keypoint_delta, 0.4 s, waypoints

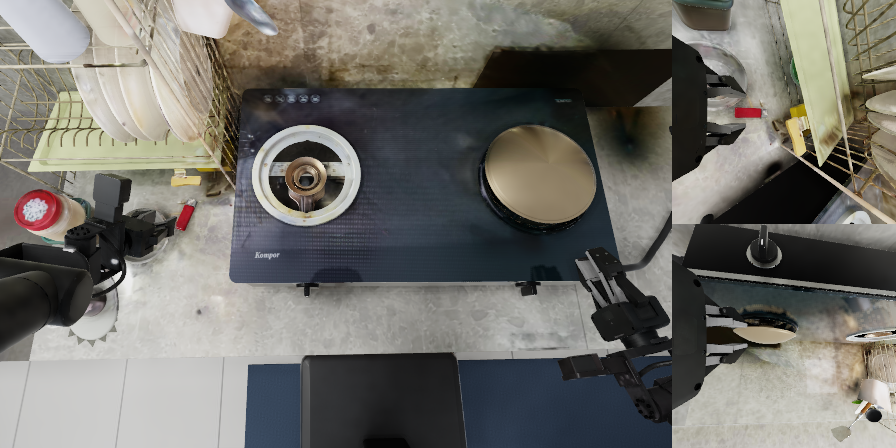R 423 592 107, -21 23 95, -5 -97 22, 27. L -369 738 220, 16 82 55, 96 0 -29, 42. Camera 826, 0 96 28, 100 0 0

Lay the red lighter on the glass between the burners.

R500500500500495501500504499 L512571546500497502509498500
